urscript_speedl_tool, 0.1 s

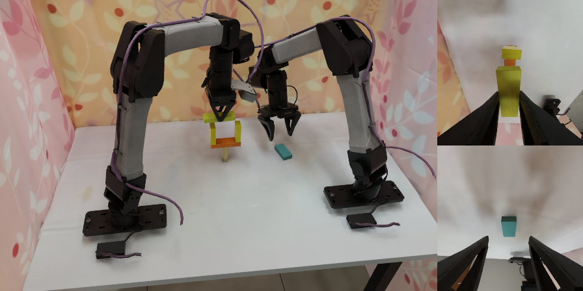R 194 675 856, 13 94 -32, 93 -1 37, 62. L 3 560 801, -3 100 -2, 20 -1 -98, 28. Camera 731, 0 64 77, 100 0 0

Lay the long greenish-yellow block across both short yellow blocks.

speedl(in_tool([0.000, 0.000, 0.000, 0.00, 0.00, 0.00]), a=5) # right
rq_move(82) # right
speedl(in_tool([0.014, -0.005, 0.015, 0.00, 0.00, 0.00]), a=5) # left
rq_move(224) # left
